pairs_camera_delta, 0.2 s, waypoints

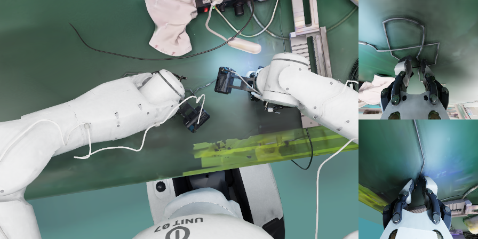R 218 -104 823, -4 -9 100, 20 -98 -8, 21. L -25 -68 846, 9 -6 99, -71 70 10, 20. Camera 857, -9 6 -99

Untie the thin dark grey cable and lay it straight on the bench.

R: position x=-1 y=+0 z=+3 rotation rx=-0.1 ry=+0.0 rz=-0.1 | L: position x=+0 y=-1 z=+2 rotation rx=+0.0 ry=+0.0 rz=+0.1 grip=-1
